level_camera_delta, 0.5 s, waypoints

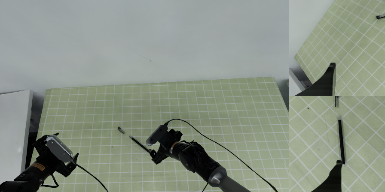R 40 767 209, -38 84 39, 69 -2 73, 78. L -287 668 173, 13 70 70, 65 47 -60, 91. Camera 895, -2 88 48, 100 2 0

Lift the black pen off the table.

R465526500492491495494 L516500522493515507499
